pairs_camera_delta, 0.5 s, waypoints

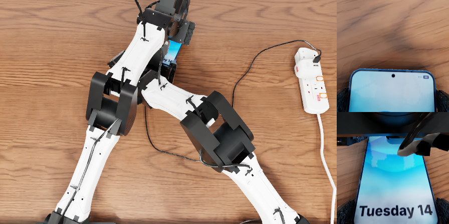R -21 -159 975, 33 -56 76, 93 34 -16, 76. L 23 -260 1019, 22 -19 96, 93 35 -14, 76. Camera 889, 0 -34 -94

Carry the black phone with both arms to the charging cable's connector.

R: position x=+3 y=+6 z=+16 rotation rx=-1.9 ry=-0.5 rz=+0.4 grip=-3 | L: position x=+1 y=+2 z=+8 rotation rx=-0.1 ry=-0.3 rz=+0.1 grip=-2
